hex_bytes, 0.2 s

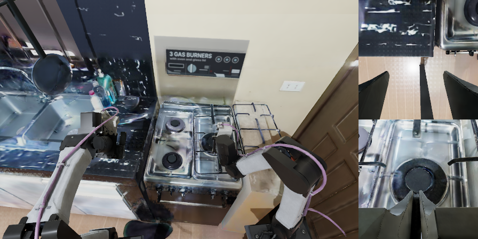R 169 751 542, -1 30 95, 100 0 1, 9. L -283 632 400, 5 82 57, 100 1 -10, 75. Camera 821, -2 74 68, 100 3 0

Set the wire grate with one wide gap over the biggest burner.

72081282F7FA7F97F5FFF800800800800800800213
